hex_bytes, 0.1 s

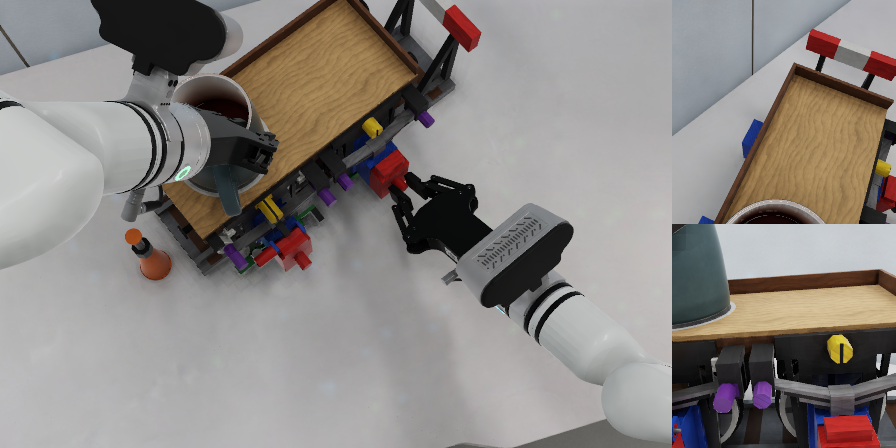R 73 854 303, -57 43 70, 78 0 63, 16. L -74 700 297, 30 87 40, 88 -8 -48, 22. Camera 922, 0 96 30, 100 0 0

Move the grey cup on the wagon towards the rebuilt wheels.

800800800800800800C2D827811755800800800A39
